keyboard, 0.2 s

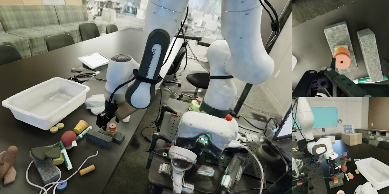R -81 532 585, -10 99 9, -63 1 -77, 74. Camera 644, 8 52 85, 99 -16 0

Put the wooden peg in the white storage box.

> a7 r1 s27 e1 j1
